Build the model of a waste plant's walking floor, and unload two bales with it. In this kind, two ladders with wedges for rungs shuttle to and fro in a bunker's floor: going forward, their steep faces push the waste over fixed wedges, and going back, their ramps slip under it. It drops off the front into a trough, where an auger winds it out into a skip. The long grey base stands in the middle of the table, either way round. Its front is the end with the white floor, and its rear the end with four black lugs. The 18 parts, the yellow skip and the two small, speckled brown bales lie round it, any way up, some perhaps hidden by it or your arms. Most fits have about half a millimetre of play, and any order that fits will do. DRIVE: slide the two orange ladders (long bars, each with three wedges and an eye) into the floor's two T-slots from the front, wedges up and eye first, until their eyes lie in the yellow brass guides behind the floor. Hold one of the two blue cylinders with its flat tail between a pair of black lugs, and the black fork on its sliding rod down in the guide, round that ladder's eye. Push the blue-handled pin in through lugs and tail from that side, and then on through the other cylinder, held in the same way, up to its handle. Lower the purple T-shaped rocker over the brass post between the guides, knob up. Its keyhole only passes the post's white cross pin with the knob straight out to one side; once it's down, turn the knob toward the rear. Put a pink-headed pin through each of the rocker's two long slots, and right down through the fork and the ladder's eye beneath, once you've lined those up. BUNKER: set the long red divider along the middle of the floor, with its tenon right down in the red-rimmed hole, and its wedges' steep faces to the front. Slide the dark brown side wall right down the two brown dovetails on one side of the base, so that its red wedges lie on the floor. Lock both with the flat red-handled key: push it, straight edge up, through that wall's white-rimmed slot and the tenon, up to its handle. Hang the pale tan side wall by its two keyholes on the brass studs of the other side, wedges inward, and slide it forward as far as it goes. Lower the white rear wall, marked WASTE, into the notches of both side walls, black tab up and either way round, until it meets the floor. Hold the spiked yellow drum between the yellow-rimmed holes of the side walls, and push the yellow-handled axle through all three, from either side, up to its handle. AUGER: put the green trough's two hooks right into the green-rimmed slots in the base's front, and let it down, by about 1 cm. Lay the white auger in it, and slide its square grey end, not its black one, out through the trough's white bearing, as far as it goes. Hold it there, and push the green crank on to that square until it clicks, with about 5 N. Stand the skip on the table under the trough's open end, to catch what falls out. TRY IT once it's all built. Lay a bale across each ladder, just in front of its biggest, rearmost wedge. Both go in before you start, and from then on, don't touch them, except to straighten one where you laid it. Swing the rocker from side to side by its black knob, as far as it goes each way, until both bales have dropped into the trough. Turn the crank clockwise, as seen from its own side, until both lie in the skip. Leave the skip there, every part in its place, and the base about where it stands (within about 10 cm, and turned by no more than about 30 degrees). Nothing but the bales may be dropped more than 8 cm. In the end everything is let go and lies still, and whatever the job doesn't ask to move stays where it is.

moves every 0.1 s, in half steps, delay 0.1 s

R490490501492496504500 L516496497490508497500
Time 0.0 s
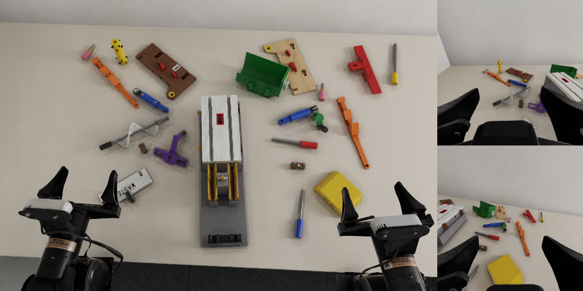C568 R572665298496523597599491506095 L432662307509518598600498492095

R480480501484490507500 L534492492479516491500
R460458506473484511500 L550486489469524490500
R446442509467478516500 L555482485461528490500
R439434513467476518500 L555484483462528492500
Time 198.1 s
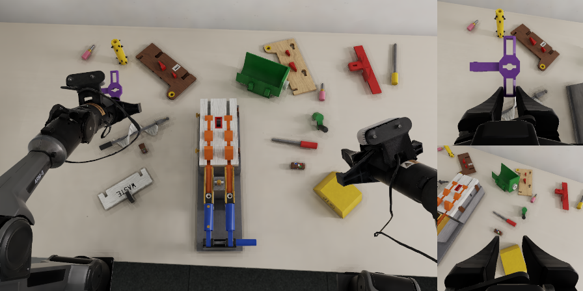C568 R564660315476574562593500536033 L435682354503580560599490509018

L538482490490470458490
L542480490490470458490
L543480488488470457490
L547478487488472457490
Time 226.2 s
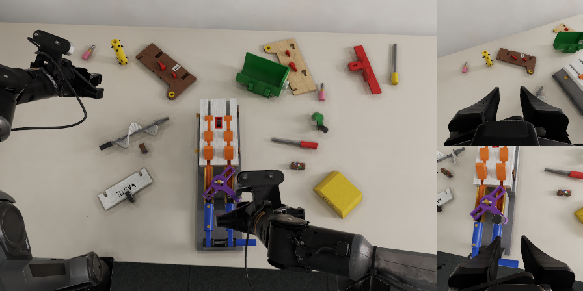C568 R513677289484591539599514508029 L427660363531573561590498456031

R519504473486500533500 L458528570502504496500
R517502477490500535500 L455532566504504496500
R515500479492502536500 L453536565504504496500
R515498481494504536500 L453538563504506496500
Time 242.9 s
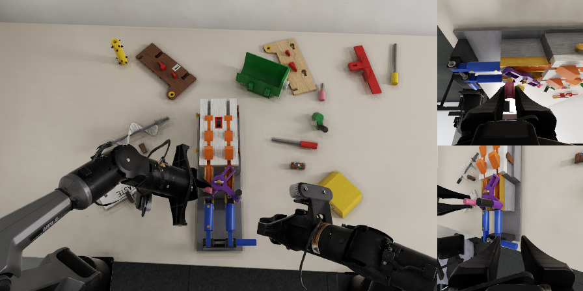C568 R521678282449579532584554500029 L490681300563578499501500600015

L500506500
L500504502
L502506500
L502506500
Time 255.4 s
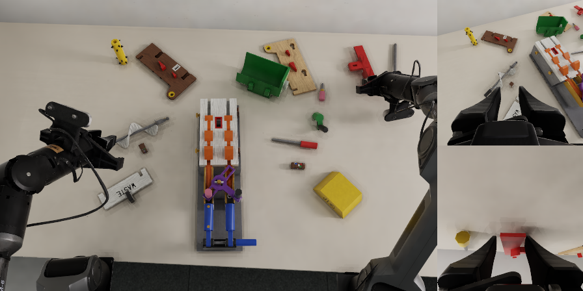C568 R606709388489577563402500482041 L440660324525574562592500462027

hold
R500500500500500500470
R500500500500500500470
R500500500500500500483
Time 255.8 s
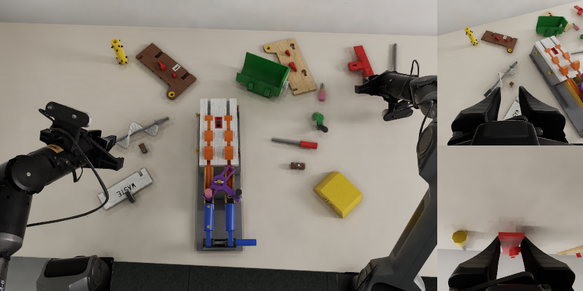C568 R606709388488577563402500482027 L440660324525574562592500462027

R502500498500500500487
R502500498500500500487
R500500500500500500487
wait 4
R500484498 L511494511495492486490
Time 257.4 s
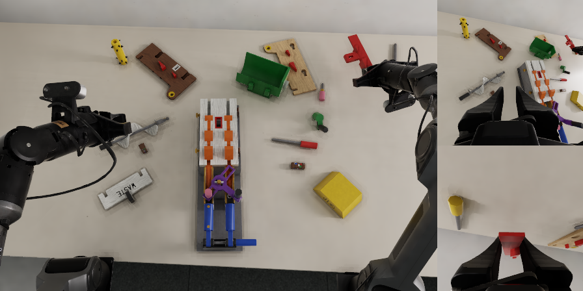C568 R600699391489575565405510472026 L447654332537572558593465485018

R437444527522468463490 L537490526474478457500
R437448525522468463490 L537490526472480459500
R437452521520468463490 L540490528472480459500
R437454517520470463490 L540488528472480459500
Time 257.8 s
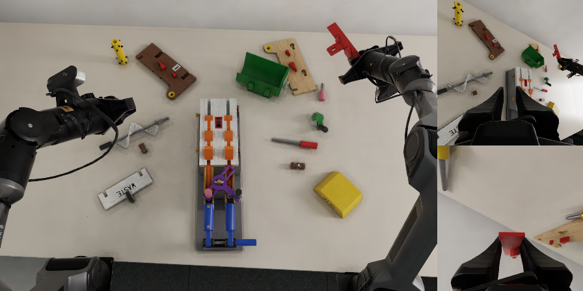C568 R589692396490570571416532456026 L452652337545570555584445502018

R437452515520472463490 L538490528470480460500
R437452513520472461490 L537490526470482460500
R435452511520472461490 L537490526470482460500
R434452509520472461490 L539490526468482462500
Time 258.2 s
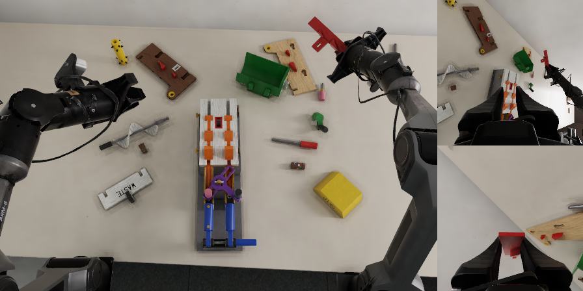C568 R578686399491564576432552448026 L457650342552568552569431521018

R434452506520472459490 L540490528468484462500
R434452504520474459490 L540490528466484462500
R434450502520474459490 L539490526466484462500
R434450500522474459490 L539490526466484462500
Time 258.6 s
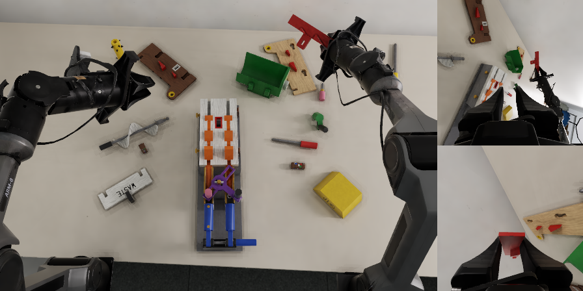C568 R567681400491559580453569444026 L463648347560564548551424540018

R436450497522474457490 L539492526466484462500
R436450493522474455490 L541492526466486462500
R435450491522476455490 L541492526464486464500
R435450489522476455490 L542492528464488464500
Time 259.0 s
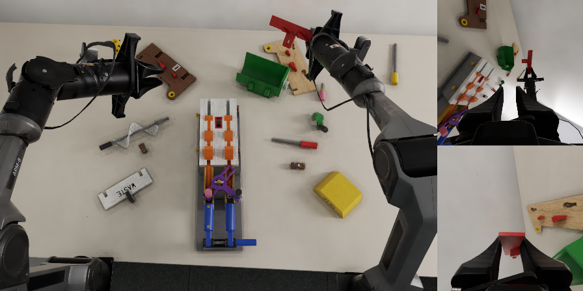C568 R555675400490552585478582447026 L468646352567560545530424557018

R435450487522478455490 L542492528464488464500
R437448483520480455490 L544494528462488464500
R437448481520482455490 L546496528462488464500
R441450477520482455490 L552500529462490464500
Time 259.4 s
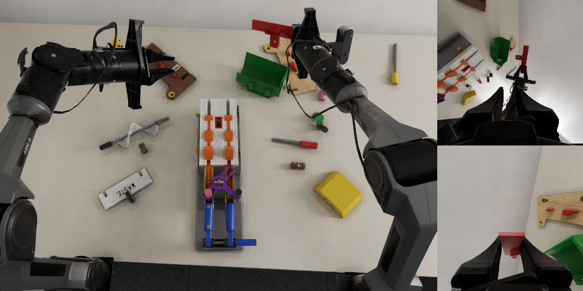C568 R544669398489545588505589455026 L474645358573555541511432572018

R441452475520482453490 L556502533462490464500
R442452473520482453490 L560512531471494474500
R442452471522482453490 L562520527481498481500
R444452467520484453490 L543518518489500491500
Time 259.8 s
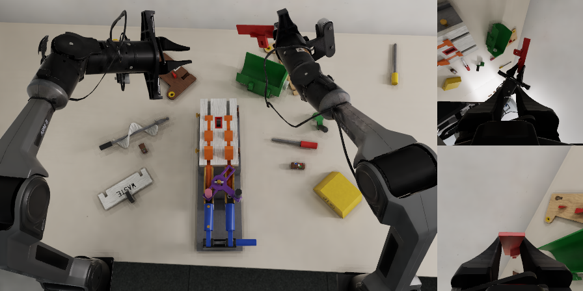C568 R533664395489539591531588466026 L482646363579549536496445583018

R446450465522484453490 L523510511496500494500
R446450461519486451490 L506504508
R448450459520486453490 L502500504
R450452457519488451490 L502502504
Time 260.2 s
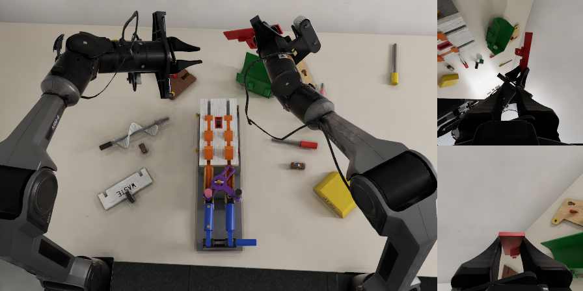C568 R523658390489533594555580478026 L486647364580548535495447585018

R452454455519488451490 L502502504
R455454452519488451490 L502502504
R457454450519490451490
R459454448519490451490
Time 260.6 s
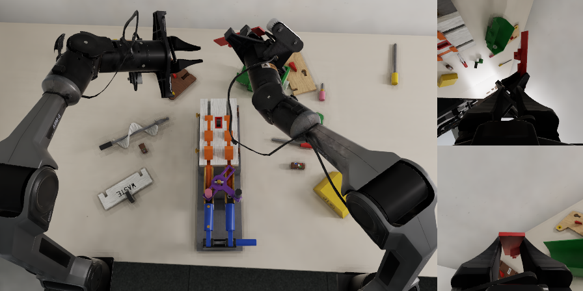C568 R514652383488527596576565491026 L486648364581548535494448585018

R461454446517492451490
R463454442517492451490
R465456442517492451490
R471458443516494453490
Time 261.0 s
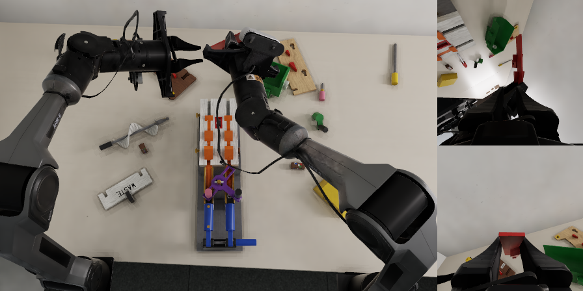C568 R506647375488521597590543501026 L487648365581548535494448585018

R477462449514496459490
R484468457512496465490
R495476472509498477490
R497480476507500482490
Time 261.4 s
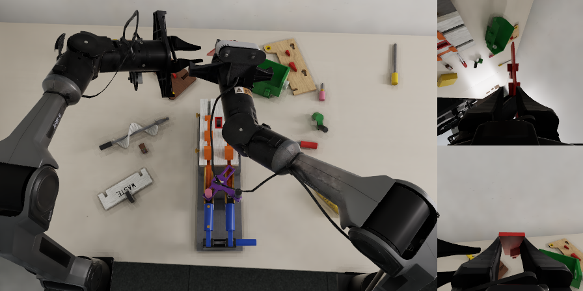C568 R501642367488518598597523508026 L487648365581548535494448585018

R499480476507500484490
R497480476507500484490
R497480478507498486490
R499480480505498486490
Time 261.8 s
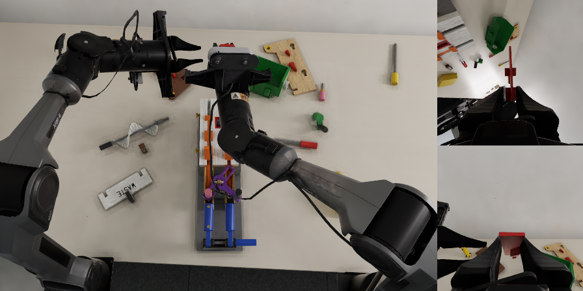C568 R499641364489516598599515509026 L487648365581548535494448585018

R499482480505498486490
R499480480505500486490
R501484484505500490490
R503486488504500494490
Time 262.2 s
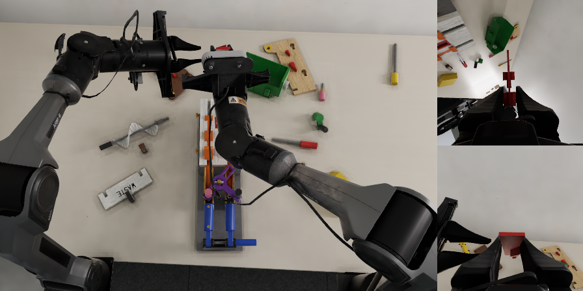C568 R498640362489515598599508510026 L487648365581548535494448585018

R506486494
R506488494
R504488494
R504488496
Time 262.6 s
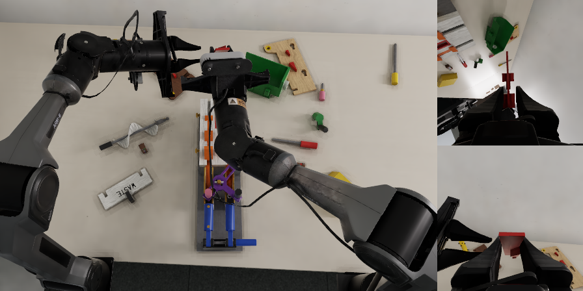C568 R498639361489515598599506510026 L487648365581548535494448585018

R504490496
R504494498
hold
hold
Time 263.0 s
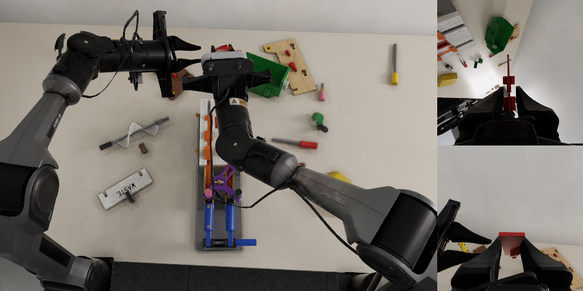C568 R499638361489514598599506510026 L487648365581548535494448585018

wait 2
L514506503498498500500
L526512509
L526512509
L527512511
L523508511
